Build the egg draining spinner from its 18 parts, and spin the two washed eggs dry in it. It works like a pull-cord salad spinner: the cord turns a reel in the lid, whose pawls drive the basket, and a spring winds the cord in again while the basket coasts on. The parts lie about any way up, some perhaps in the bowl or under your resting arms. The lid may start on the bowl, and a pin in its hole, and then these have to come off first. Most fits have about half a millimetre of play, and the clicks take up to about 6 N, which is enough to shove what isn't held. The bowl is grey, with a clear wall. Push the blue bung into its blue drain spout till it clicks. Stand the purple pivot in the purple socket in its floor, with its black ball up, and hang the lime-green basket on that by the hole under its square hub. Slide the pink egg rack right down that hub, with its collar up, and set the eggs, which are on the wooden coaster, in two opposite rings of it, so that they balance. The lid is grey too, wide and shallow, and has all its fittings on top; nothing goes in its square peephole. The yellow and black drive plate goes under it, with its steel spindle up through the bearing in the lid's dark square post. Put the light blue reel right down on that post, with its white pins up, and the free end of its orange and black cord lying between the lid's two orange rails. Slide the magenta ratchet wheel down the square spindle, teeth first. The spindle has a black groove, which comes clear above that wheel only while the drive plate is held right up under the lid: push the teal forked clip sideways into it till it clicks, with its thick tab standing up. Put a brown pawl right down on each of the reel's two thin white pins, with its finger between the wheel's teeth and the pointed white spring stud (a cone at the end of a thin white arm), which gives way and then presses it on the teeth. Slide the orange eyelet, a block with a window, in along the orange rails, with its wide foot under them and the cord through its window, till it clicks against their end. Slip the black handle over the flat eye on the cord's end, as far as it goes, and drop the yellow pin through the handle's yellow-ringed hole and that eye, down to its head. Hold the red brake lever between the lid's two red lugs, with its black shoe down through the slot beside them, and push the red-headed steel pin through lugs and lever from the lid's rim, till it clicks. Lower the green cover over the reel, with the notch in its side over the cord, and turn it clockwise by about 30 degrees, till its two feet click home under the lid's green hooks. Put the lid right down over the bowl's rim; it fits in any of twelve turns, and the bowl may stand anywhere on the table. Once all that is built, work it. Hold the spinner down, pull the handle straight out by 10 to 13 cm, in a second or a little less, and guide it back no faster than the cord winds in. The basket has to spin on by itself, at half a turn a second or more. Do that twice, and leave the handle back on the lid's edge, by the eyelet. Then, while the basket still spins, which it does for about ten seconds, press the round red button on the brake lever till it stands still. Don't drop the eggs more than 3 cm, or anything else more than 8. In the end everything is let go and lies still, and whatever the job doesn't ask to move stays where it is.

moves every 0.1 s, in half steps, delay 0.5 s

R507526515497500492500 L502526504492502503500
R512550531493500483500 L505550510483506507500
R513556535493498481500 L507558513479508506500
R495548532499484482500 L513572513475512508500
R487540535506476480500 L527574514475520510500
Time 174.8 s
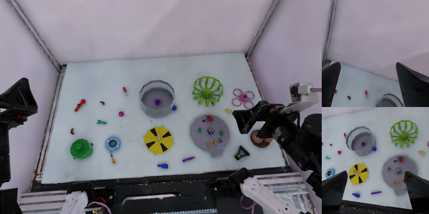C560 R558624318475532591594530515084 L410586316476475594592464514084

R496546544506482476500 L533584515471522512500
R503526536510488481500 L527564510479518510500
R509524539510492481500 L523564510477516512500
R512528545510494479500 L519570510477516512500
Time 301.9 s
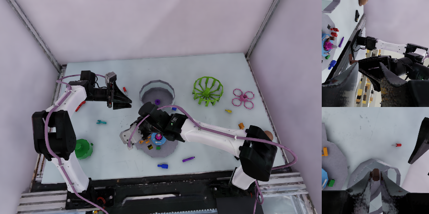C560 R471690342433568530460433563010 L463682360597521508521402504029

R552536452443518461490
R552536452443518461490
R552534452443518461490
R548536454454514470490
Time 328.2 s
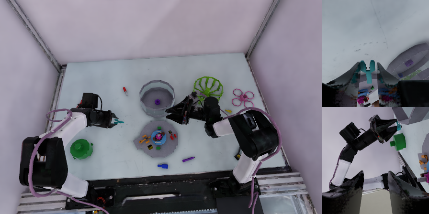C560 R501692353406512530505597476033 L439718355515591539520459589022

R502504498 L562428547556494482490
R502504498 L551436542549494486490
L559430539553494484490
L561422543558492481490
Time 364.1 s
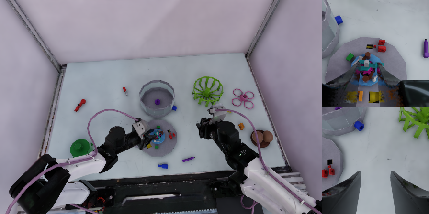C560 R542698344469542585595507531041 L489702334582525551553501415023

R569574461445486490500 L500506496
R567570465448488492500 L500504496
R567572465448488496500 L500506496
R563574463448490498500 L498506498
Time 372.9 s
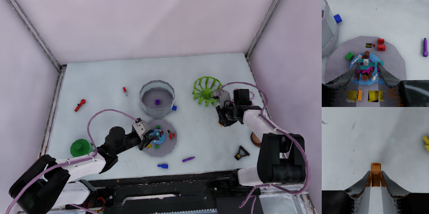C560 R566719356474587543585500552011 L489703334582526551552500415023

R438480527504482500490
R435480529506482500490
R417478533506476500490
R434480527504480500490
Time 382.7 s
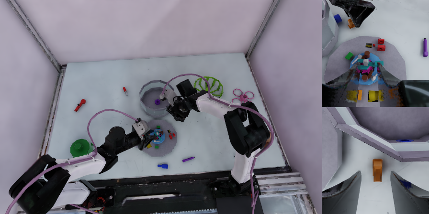C560 R515722365455587522543499590041 L489703334582526551552500415023

R575486464488542495500 L519488516498490504500
R579490464488544495500 L537476533494480505500
R573496468489542493500 L541472537491478507500
R577486468490544495500 L548480550487470509522
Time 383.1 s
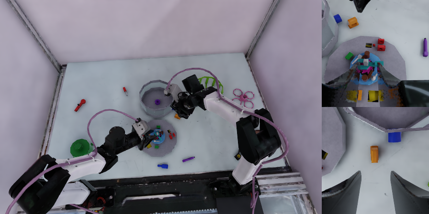C560 R519710364454584528547497588041 L489703334582526551552500415023

R577480470490546495500 L540508555481462513522
R571490472488540495500 L532526549479464514516
R577488468488544495500 L534526553479460516512
R579488466488546495500 L536522557481458514511
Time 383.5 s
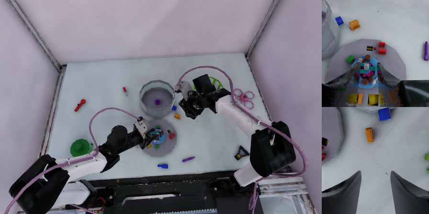C560 R529703360458584534561498579041 L492700336581526553555501416023

R571496468488542495500 L534516551483462513509
R577490466488544495500 L534526549483460513500
R579488466488546495500 L526538546483458515500
R571494468486540495500 L523536540485462515500
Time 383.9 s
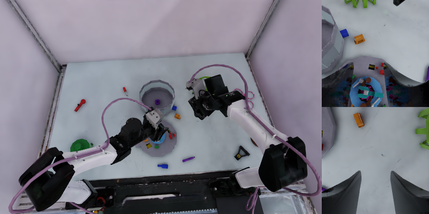C560 R538696357464584541574498567041 L500697343573531561565499424045

R573490468488542495500 L523556538485466513500
R571486468488542495500 L521572536487470513500
R568484473490540497500 L521574534489474511500
R568478475492540497500 L518570524491478509500
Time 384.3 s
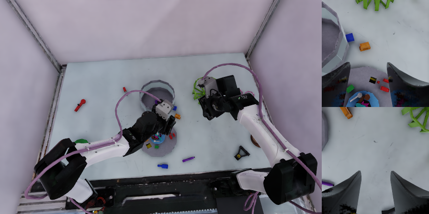C560 R547691353471583547584499554041 L507697351561538570576498435054

R560476481494536498500 L513552515494482505500
R553474486494534496500 L511532513498486502500
R547478490494530496500 L513524513500488502500
R537484493494524496500 L511520509500490502500
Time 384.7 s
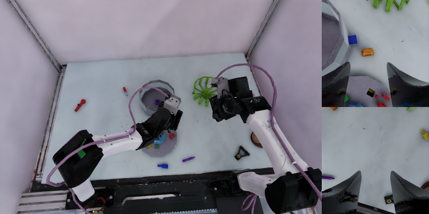C560 R557687348480585549592500538041 L511704358548545575585498447054

R533490495496522498500 L511514507500492502500
R531490494496520498500 L510506503
R528488498498518498500 L508502503
R528488500498518498500 L506504500
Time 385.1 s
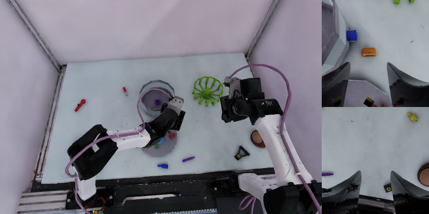C560 R565683345487585550597501524041 L513712360542549576588499453054

R526488500498518496500 L506506498
R526490500498518496500 L506506498
R522490502498516496500 L502508498
R520492506498514498500 L498508500
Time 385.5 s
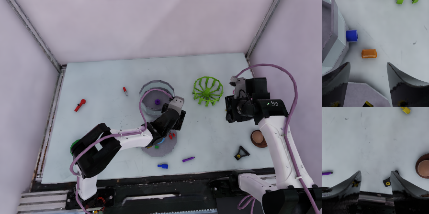C560 R569682343490586550599501517041 L513714361540550577589499454054

R515494507498510498500 L496504502
R513498509498510498500
R511498509498508498500
R509500509498508498500
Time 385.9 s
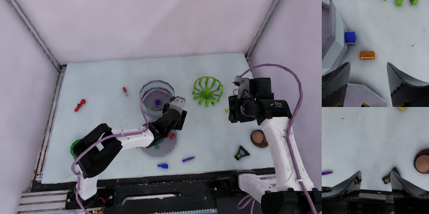C560 R571680342493586550599501513041 L515714361539549578590499455054

R509500509498508498500
R507504507496506498500
R506506504
R504504502
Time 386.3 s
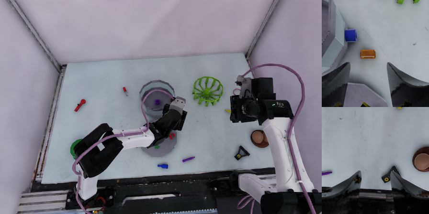C560 R572680341494586550599501511041 L514715361538550578590500456054

hold
hold
hold
L499508510
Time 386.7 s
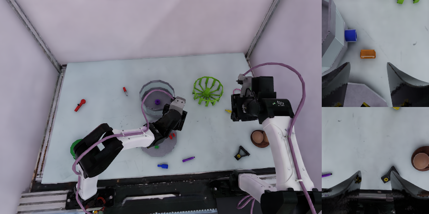C560 R573679342496586550600500508041 L514715361538550578590500456054

L498516520500498500500
L502526526
L506528527
L504516520
L509508517
L513500515504502494500
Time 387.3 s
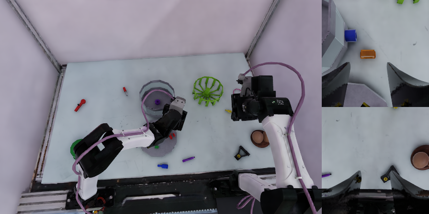C560 R573679343497587549600500507041 L514715361538550578590500456054

L515500515504502494500
L513504515
L509506515
L509506515
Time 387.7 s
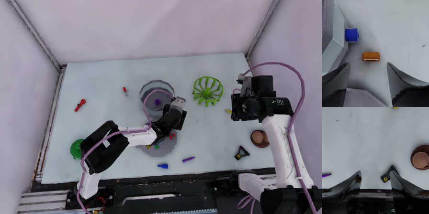C560 R573679343497587549600500507041 L514720364535552578591502458054

L509506515
L509502511
L509498509
L507494507
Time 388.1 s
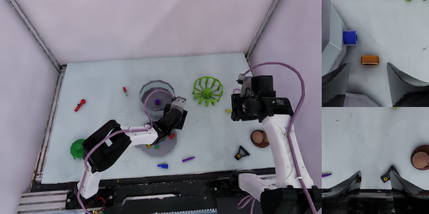C560 R573679343497587549600500507041 L515722365535552578591501458054

L507492507
L507492507
L505494506
L506494504
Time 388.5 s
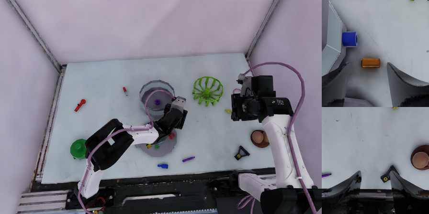C560 R573679343497587549600500507041 L515724366535552578591501458054

L504496502
hold
hold
hold
hold
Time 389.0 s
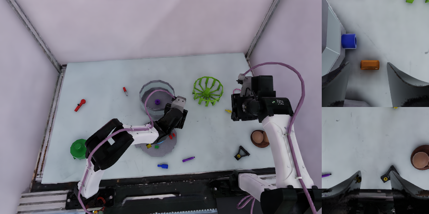C560 R573679343497587549600500507041 L516723367536551578591500458054

hold
hold
hold
hold
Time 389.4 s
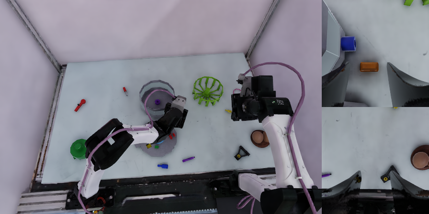C560 R573679343497587549600500507041 L516722367537550578590500457054

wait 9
L498504500500500502460
L498504500500500502460
L498504500500500502469
L498502500500500502490
L498502500500500502490
L498502500500500502490
hold
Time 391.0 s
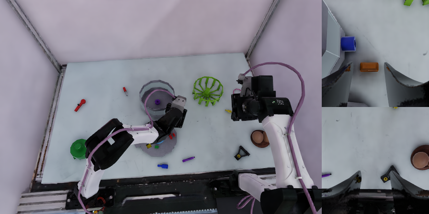C560 R573679343497587549600500507041 L516722367537550578590500457035

hold
R500502500 L498492500
R498504500 L498482500
L498460500
L498440500
L496410498
L496382498
L500372502505500492490
R478514502498498500483 L490366495507502493490
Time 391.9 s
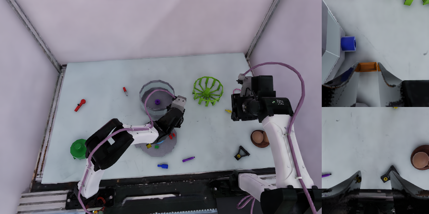C560 R573679343497587549600500507041 L516722367537550578590501457024

R455524504494496500483 L477378484504506494490
R441530505492494497487 L466392475500508496490
R429542508486496497480 L451416464500516496490
R427552512484500495480 L436444451500524496490
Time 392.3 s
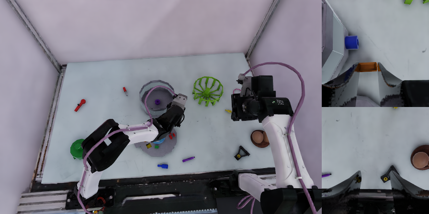C560 R573679343497587549600500507041 L516717367536553577590502457024

R423558514482502495487 L425472436500530500490
R447546512486504495500 L450480450500526498490
R449542512488506495496 L460472455502528494490
R443542511488506495500 L460470455505532492490
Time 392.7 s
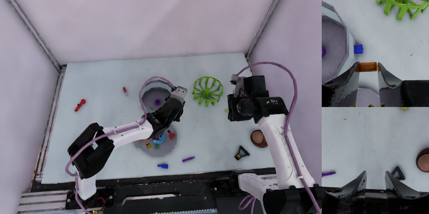C560 R566680343494587548599500512022 L514701366538550578589502455024

R425546514488502495500 L443476441505536492490
R441536513490502495500 L460470455507528491490
R440528519494504498500 L465464457509530489490
R436522523496504498500 L466468453507532489490
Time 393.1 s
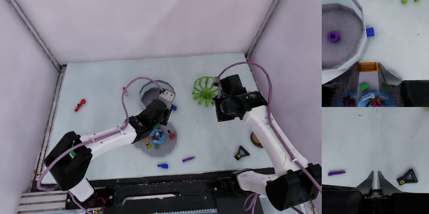C560 R555687343493591540599500516000 L501699359543553573585503448024

R418528523494500498500 L449480440505536490490
R434526519494500496500 L462478453505530492490
R437530515492500495500 L462478451505532492490
R435528515492502495500 L460488443502536496490
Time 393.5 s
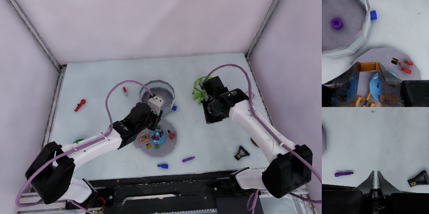C560 R546694343495595532598499518000 L491699353551554567579502439024

R420532518490500495500 L444500427500538498490
R437530511492500495500 L455498440500532498490
R439534507490500495500 L459498436500534496490
R435532505490498495500 L459506432498538498490
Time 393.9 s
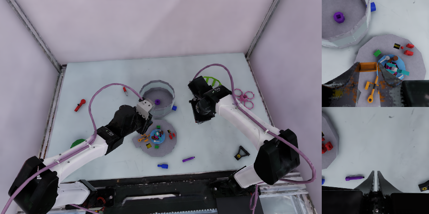C560 R536698345495596527598500520000 L483696348559551563572502431024

R417536509488496495500 L444516421494542498490
R436534501488496495500 L459510434496536498490
R440538493485498493500 L483532440496532496490
R445534490482498495500 L500556448494528496490
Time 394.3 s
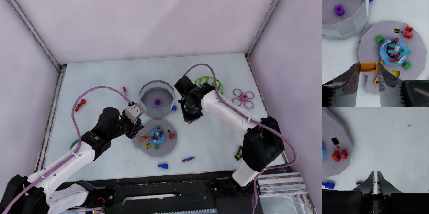C560 R526702347495597522597500522000 L473695342565550557564503423024

R434530495484498495500 L500570452492522495490
R443532487482496495500 L500550470498516494490
R459534481483498493500 L509530485505514492490
R474530480485498493500 L517520491507514491490
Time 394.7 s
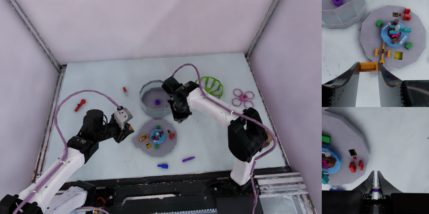C560 R515707350495598519597500525000 L464695337571550551556504417024

R477528482487500493500 L519520493507512491490
R482528480489498493500 L519516493505510492490
R486522481491500493500 L517506493505510492490
R493522481491500493500 L516502497505508492490
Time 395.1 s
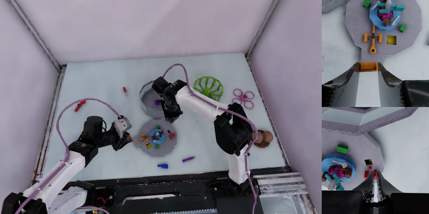C560 R505711352495599515596501527000 L462706331573554542550500413024

R495522482493500493500 L516504495505508492490
R497526484492500495500 L517510493503508492490
R497530484492500495500 L519514491503508492490
R497532484492500495500 L519510491503508492490
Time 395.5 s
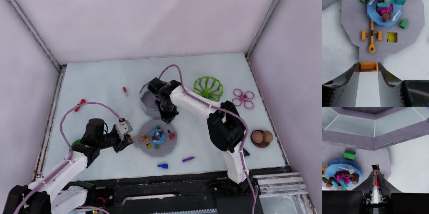C560 R502714352496599512596501527000 L462710331574553541548500412024

R499532484494500496500 L519504491503508492490
R499530484493500493500 L517496491503506492490
R501528482493500493500 L517494489503506492490
R501524482493500493500 L515494487501506492490
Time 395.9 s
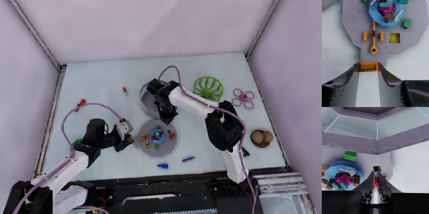C560 R501715351496599511596501527000 L463712332574553542548501412024

R501522482493500493500 L515496487498506494490
R501522482495500494500 L513494489498506494490
R501520482495500494500 L511492491498504494490
R503514486494500496500 L506494495
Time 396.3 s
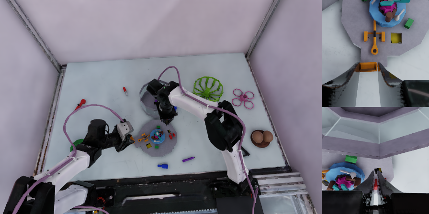C560 R501716352495599511596501527000 L463713332574552542548502412024

R505508490 L504496496
R506504496
R506502496
R506500496
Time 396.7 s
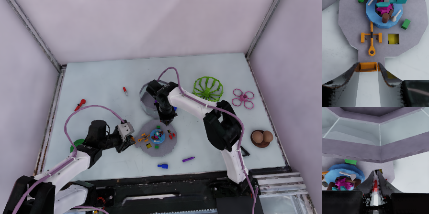C560 R501717351496599510596501527000 L464714331576551541546502411024

R506500496
R506500498
R504498500
hold
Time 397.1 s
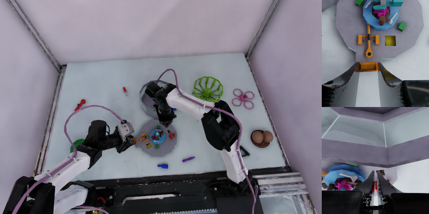C560 R500719350497600509596500527000 L465713330577550540546500411024

hold
hold
hold
hold
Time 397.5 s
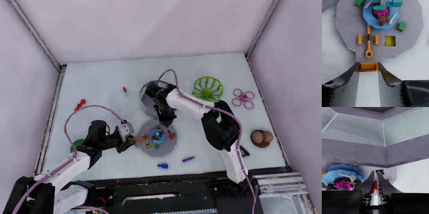C560 R501719349498600508596500527000 L465713330577549540546500411024

R500506502
R500512502502498500500
R500518502
R498524504
R492532503502498502500
R488542503500498502500
R488550499
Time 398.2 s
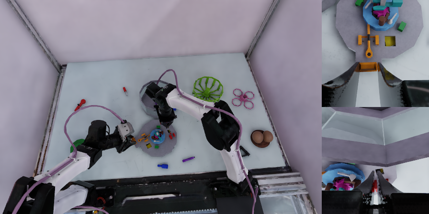C560 R501719349499600508596499527000 L465713330577549540546500411024

R486552497498498502500
R486558495496498502500
R486558495
R487564493
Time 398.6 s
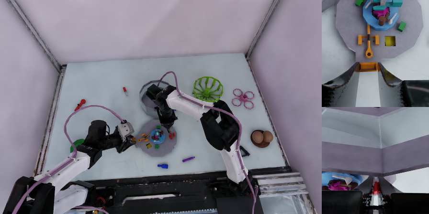C560 R502722348500600506596498527000 L465713330577549540546500411024

R487570491494498502500
R487576491494498502500
R487582489492498501500
R485586487492498501500
R485592485490498501500
R485592485490498501500
R485590485490498501500
R485590485490498501500
R485590485490498499500
R485590485490498499500
R485590485490498499500
R485590485490498499500
R485590485492498499500
R485590485490498499500 L502506500
R485590485490498499500 L504512500
R485590485490498499500 L502512500
R485590485492498499500 L504516502500500502490
R485590485492498499500 L505514506
R485590485490498499500 L505514508
R485590485490498499500 L505514508
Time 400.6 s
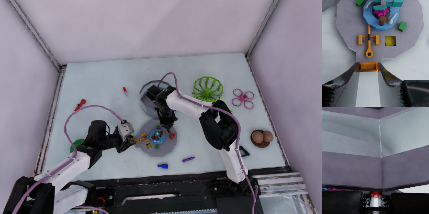C560 R502723348500600505596499527000 L465713331577550540546501411024

R485590485492498499500 L504512506
R485590485490498499500 L504510506
R485590485492498499500 L504506506
R485590485490498499500 L502502506
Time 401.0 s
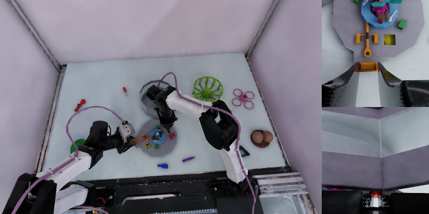C560 R502723348500600505596499527000 L466715330577551539545500411024

R485590485490498499500 L502502504
R485590485490498499500 L502502502
R485590485490498499500 L502502504
R485590485492498499500
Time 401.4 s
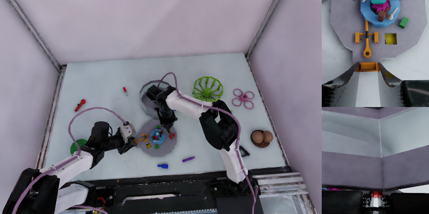C560 R502723348500600505596499527000 L466717330576551539545501411024

R485590485490498499500
R485590485490498499500
R485590485490498499500
R485590485490498499500 L498502498
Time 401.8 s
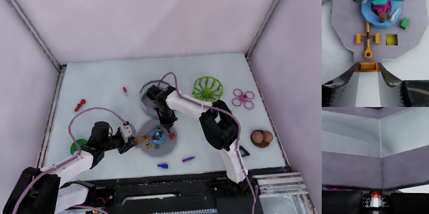C560 R502723348500600505596499527000 L466717331577551540545501411024

R485590485492498499500
R485590485490498499500
R485590485490498499500
R485590485492498499500
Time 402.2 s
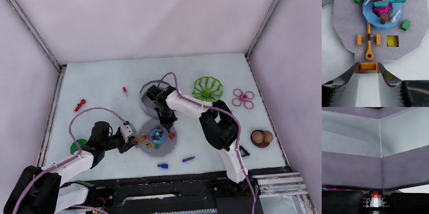C560 R502723348500600505596499527000 L466717331577550540546501411024

R485590485492498499500
R485590485490498499500
R485590485490498499500
R485590485490498499500
R485590485490498499500
R485590485490498499500
R485590485492498499500
R485590485492498499500
R485590485490498499500
R485590485490498499500
R485590485490498499500
R485590485490498499500 L498504498
R485590485490498499500 L498506498
R485590485492498499500 L498506498
R485590485490498499500 L500504498
R485590485490498499500 L500504498
R485590485490498499500 L500504498
R485590485492498499500 L498504498
R485590485490498499500 L498504498
R485590485490498499500 L500504498
R485590485490498499500 L500504498
R485590485492498499500 L504504498
R485590485490498499500 L508504501
R485590485490498499500 L512504503498502502490
R485590485490498499500 L516502505
R485590485490498499500 L518502505
R485590485492498499500 L518502505
R485590485490498499500 L517502507
R485590485490498499500 L517502509
R485590485490498499500 L515502509
